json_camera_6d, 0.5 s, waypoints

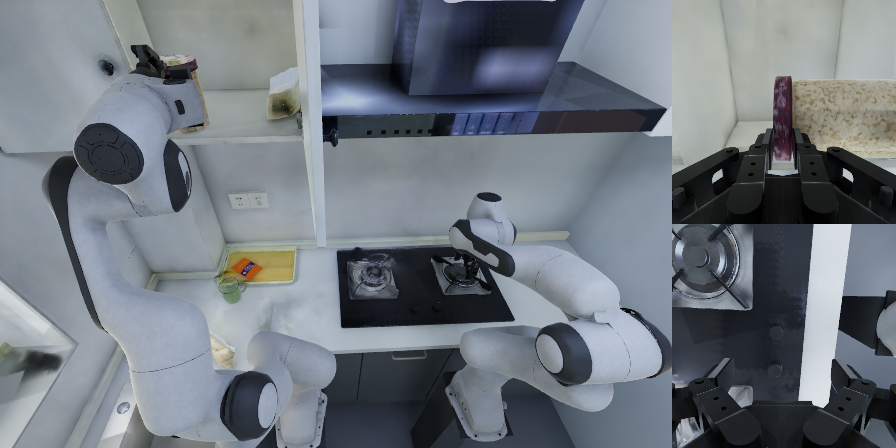R 466 163 1147, 1 75 66, 9 66 -75, 85. L -337 -290 597, -23 -65 73, 0 75 66, 17. Camera 1193, 0 -73 -68
{"right": {"position": [0.466, 0.163, 1.147], "rotation": [0.996, -0.072, 0.059, 0.092, 0.657, -0.748], "gripper": 0.085}, "left": {"position": [-0.337, -0.290, 0.597], "rotation": [0.974, -0.149, 0.170, -0.002, 0.748, 0.664], "gripper": 0.017}}

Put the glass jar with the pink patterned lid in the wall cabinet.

{"right": {"position": [0.466, 0.164, 1.147], "rotation": [0.996, -0.072, 0.059, 0.092, 0.657, -0.748], "gripper": 0.085}, "left": {"position": [-0.350, -0.340, 0.664], "rotation": [0.976, -0.149, 0.162, -0.001, 0.733, 0.680], "gripper": 0.000}}
